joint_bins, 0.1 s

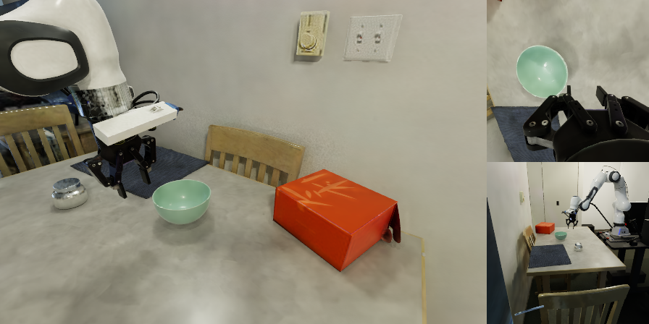R joints 7 15 -7 -131 3 153 -91, 564 -6 144, 12 -2 -99, -99 6 -12, 52. Camera 313 -445 414, 77 49 -41, 55 -83 3

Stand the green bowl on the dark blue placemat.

127 129 129 128 128 130 126 153
